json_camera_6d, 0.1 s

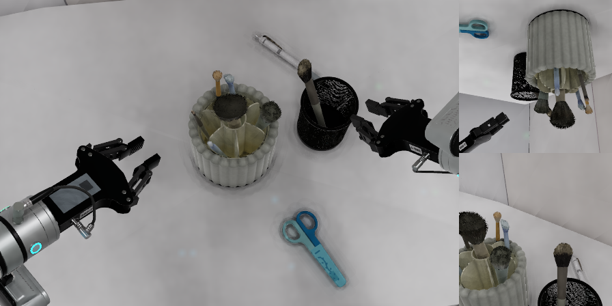R 187 -51 933, -58 -32 75, 70 -66 26, 27. L -102 2 812, 69 -48 55, -67 -70 24, 18. Camera 1029, 0 -32 -95
{"right": {"position": [0.187, -0.051, 0.933], "rotation": [-0.416, -0.676, -0.608, 0.703, -0.663, 0.257], "gripper": 0.027}, "left": {"position": [-0.102, 0.002, 0.812], "rotation": [-0.272, 0.534, 0.801, -0.674, -0.700, 0.237], "gripper": 0.018}}

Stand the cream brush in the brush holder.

{"right": {"position": [0.167, -0.071, 0.935], "rotation": [-0.467, -0.719, -0.515, 0.701, -0.656, 0.280], "gripper": 0.027}, "left": {"position": [-0.102, 0.002, 0.812], "rotation": [-0.272, 0.534, 0.801, -0.674, -0.699, 0.237], "gripper": 0.018}}
